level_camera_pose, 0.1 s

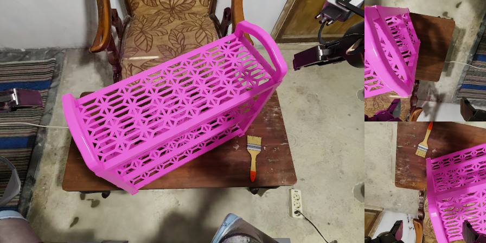R 292 381 320, -9 89 45, -98 0 -18, 88. L -331 384 209, -8 89 45, -98 1 -18, 87. Camera 943, 0 91 42, 100 0 0
R573595330491589545402500482088 L417596302492589545402501482087

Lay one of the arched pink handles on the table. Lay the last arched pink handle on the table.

R571596334489589544403500476088 L421596301490589544403500476087
